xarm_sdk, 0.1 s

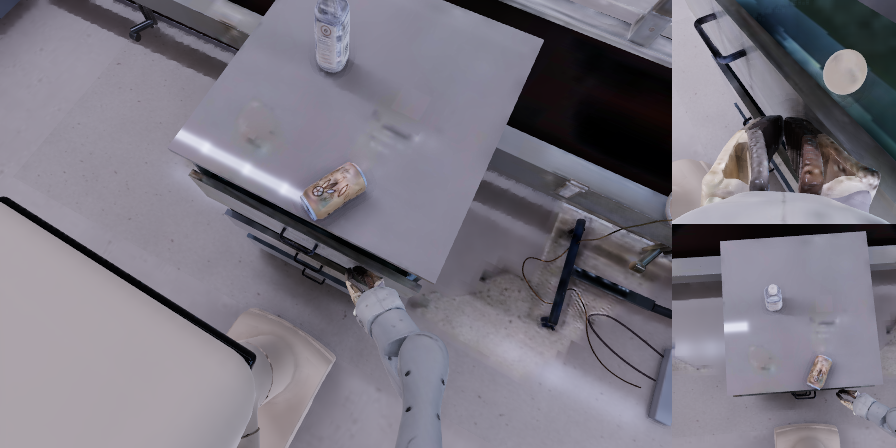R 325 -111 -145, 43 70 -58, 85 -53 -1, 0. Camera 192 -141 657, 25 14 -96, 50 -87 0
arm.set_servo_cartesian([324.6, -111.1, -144.6, -179.5, -54.8, 57.7])
arm.set_gripper_position(0)

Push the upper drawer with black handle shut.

arm.set_servo_cartesian([326.6, -113.1, -143.8, -179.5, -54.9, 57.3])
